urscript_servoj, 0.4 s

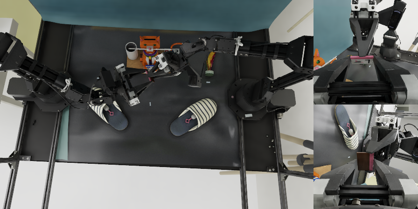R joints -14 -8 24 62 39 -169, 4 -5 259, -37 78 -51, -22 46 86, 31. L joints -19 -1 43 126 60 -144, -3 15 260, 42 -90 5, -91 -42 2, 43. Camera -269 -23 943, 23 0 -97, 4 -100 1
servoj([-0.2530, -0.1310, 0.4181, 1.0822, 0.6802, -2.9501]) # right
rq_move(133) # right
servoj([-0.3321, -0.0176, 0.7428, 2.2054, 1.0461, -2.5047]) # left
rq_move(87) # left

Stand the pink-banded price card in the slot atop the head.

servoj([-0.2531, -0.1310, 0.4177, 1.0789, 0.6806, -2.9485]) # right
rq_move(68) # right
servoj([-0.3320, -0.0167, 0.7428, 2.2069, 1.0473, -2.5066]) # left
rq_move(132) # left
